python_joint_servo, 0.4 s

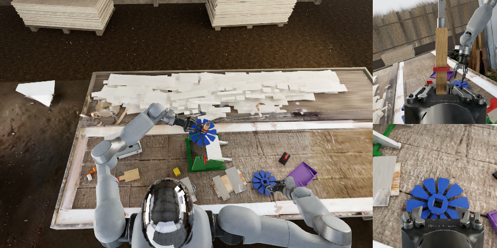R joints -6 -12 -81 86 68 -1 -25, 295 -607 65, 51 15 -84, 29 -96 1, 73. L joints -7 -69 48 -60 -52 -8 65, 523 -180 370, -24 -93 -28, -92 31 -25, 22. Camera -109 -34 1412, 54 -3 -84, -4 -100 2
right.servo_j([-0.099, -0.201, -1.417, 1.502, 1.194, -0.019, -0.437])
right.gripper.move(0.073)
left.servo_j([-0.125, -1.205, 0.839, -1.042, -0.912, -0.131, 1.132])
left.gripper.move(0.022)

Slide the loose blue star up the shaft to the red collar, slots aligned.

right.servo_j([-0.115, -0.074, -1.474, 1.417, 1.249, 0.030, -0.387])
right.gripper.move(0.070)
left.gripper.move(0.000)
